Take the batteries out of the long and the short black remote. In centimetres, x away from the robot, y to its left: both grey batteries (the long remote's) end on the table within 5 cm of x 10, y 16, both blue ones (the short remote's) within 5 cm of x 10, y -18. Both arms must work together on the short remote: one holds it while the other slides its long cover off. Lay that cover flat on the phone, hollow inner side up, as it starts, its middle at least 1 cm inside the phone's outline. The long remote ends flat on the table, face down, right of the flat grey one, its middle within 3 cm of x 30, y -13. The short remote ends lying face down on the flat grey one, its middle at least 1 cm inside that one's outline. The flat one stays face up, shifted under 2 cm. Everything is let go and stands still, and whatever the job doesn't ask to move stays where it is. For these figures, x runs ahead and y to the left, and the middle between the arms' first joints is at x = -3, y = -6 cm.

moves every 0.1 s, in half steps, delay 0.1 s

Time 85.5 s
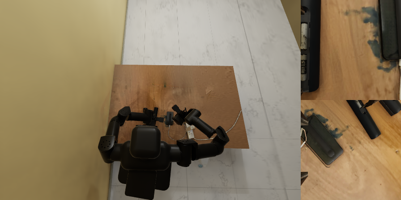C572 R563842314477594524571500570071e616744246 L509878303520598498480502402104e441765290

L515514492
L512508497
L506508499
L506512499
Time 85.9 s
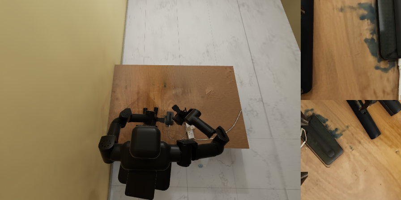C572 R563842314477594524571500570071e616744246 L511880302520598498481501402104e443768288

L506514497
L502514498e500518482
L500508498e494516485
L501504494
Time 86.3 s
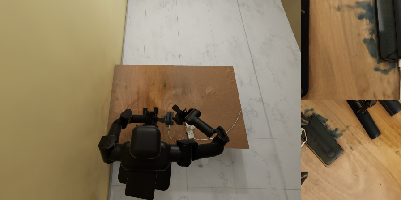C572 R563842314477594524571500570071e616744246 L512882303520598498481502402105e444769286

L498502496
L498502496
L498502496
L498502496
L498502498
